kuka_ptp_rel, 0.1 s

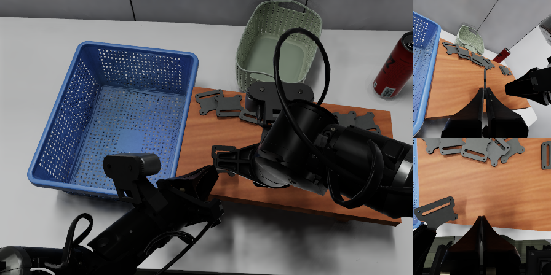R joints 55 92 -70 -17 64 63, 230 -64 183, 31 0 -95, -1 -100 0, 0. L joints -66 84 -21 -46 -45 -16, 218 17 182, 75 -58 -33, -29 -73 61, 3. Camera -2 11 691, 48 2 -88, 5 -100 0

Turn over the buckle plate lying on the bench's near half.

L: PTP_REL {A1 -0.07, A2 0.03, A3 -0.21, A4 -0.51, A5 0.08, A6 12.18}
L: GRIP(0.0)
